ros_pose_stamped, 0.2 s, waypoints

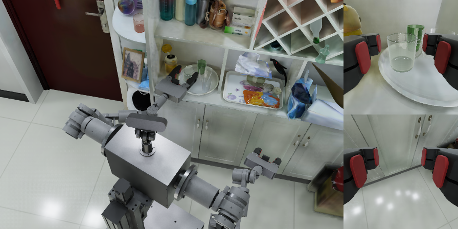R 715 -414 -523, 76 -2 -65, -3 -100 0, 106. L 901 288 -344, 98 5 -17, 4 -100 -5, 106. Base. Head 22 28. Camera -462 -468 1315, 49 32 -81, 54 -84 0
right_pose: {position: {x: 0.7145, y: -0.4141, z: -0.5227}, orientation: {x: 0.909, y: -0.011, z: 0.417, w: 0.007}}
right_gripper: {position: 0.1060}
left_pose: {position: {x: 0.9012, y: 0.2877, z: -0.3436}, orientation: {x: -0.766, y: 0.000, z: -0.642, w: 0.030}}
left_gripper: {position: 0.1060}
base: {forward: 0.0000, left: 0.0000, turn_left: 0.000}
head: {pan: 0.384, tilt: 0.489}

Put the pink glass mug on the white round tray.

right_pose: {position: {x: 0.7146, y: -0.4140, z: -0.5227}, orientation: {x: 0.909, y: -0.011, z: 0.417, w: 0.006}}
left_pose: {position: {x: 0.8840, y: 0.2874, z: -0.3368}, orientation: {x: -0.768, y: 0.002, z: -0.639, w: 0.032}}
left_gripper: {position: 0.1054}
base: {forward: 0.0000, left: 0.0000, turn_left: 0.001}
head: {pan: 0.379, tilt: 0.485}
